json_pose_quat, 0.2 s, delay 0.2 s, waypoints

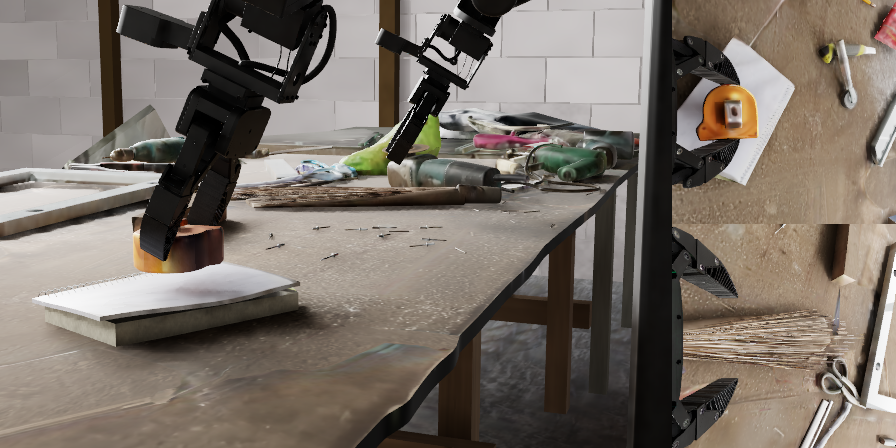R 258 -401 74, 50 9 -86, 18 -98 0, 105. L 333 406 73, 41 -3 -91, -8 -100 0, 75. Camera -23 1308 243, 21 -96 -16, -98 -21 0
{"right": {"position": [0.258, -0.401, 0.074], "rotation": [0.021, -0.961, -0.087, -0.261], "gripper": 0.105}, "left": {"position": [0.333, 0.406, 0.073], "rotation": [0.007, 0.976, -0.040, 0.213], "gripper": 0.075}}

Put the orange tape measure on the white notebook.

{"right": {"position": [0.258, -0.400, 0.073], "rotation": [0.023, -0.960, -0.086, -0.264]}, "left": {"position": [0.335, 0.404, 0.074], "rotation": [0.009, 0.976, -0.042, 0.215], "gripper": 0.050}}
